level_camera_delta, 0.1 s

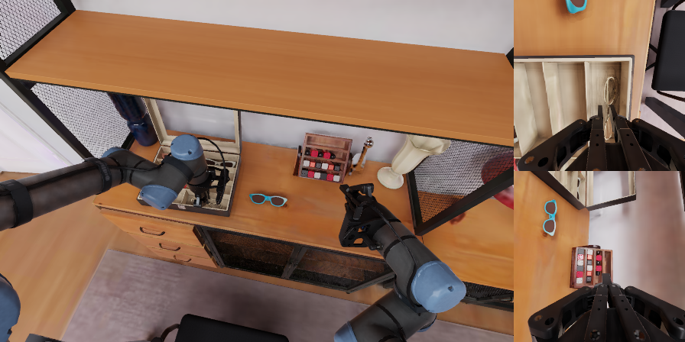R 238 590 317, -22 44 87, 6 -88 46, 0. L -181 806 389, 0 100 0, -14 0 -99, 13. Camera 855, 0 85 53, 100 0 0

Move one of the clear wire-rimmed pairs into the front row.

R500500500500500500499 L500505500500500500487
